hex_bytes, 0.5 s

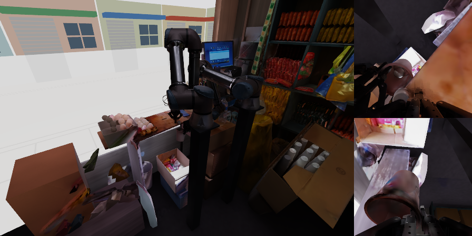R 61 779 1160, -60 67 -43, 61 4 -79, 10. L -12 702 1221, 0 100 0, -97 0 25, 1. Camera 717, 0 48 88, 100 0 0

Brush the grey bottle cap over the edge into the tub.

800800800800800800FFF7FF7557F4800800800FFF
